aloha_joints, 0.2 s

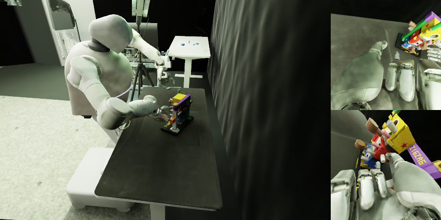R joints 74 -43 -13 107 48 -45 13, 440 -4 114, 58 81 -8, 7 5 100, 29, tips -52 -76 196, -50 -113 195, -28 -79 96, -7 -84 89, 10 -90 78. L joints 97 -78 -25 101 108 -49 -28, 423 268 177, 80 -46 -39, -58 -75 -32, 38, tips -46 70 196, -44 117 196, -25 77 97, -6 79 93, 13 85 83. Camera 473 -1095 816, -6 84 -53, 100 7 0
[1.698, -1.370, -0.437, 1.762, 1.892, -0.853, -0.485, 0.39, -0.046, 0.070, 0.196, -0.044, 0.117, 0.196, -0.025, 0.077, 0.097, -0.006, 0.079, 0.093, 0.013, 0.085, 0.083, 1.297, -0.753, -0.223, 1.862, 0.839, -0.778, 0.228, 0.31, -0.052, -0.076, 0.196, -0.050, -0.113, 0.195, -0.028, -0.079, 0.096, -0.007, -0.084, 0.089, 0.010, -0.090, 0.078]

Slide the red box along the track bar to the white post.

[1.698, -1.370, -0.437, 1.762, 1.892, -0.853, -0.485, 0.42, -0.046, 0.071, 0.196, -0.044, 0.116, 0.196, -0.026, 0.077, 0.097, -0.006, 0.079, 0.093, 0.013, 0.085, 0.083, 1.327, -0.737, -0.256, 1.855, 0.876, -0.768, 0.247, 0.32, -0.052, -0.076, 0.196, -0.049, -0.112, 0.195, -0.028, -0.080, 0.096, -0.007, -0.084, 0.089, 0.010, -0.090, 0.078]
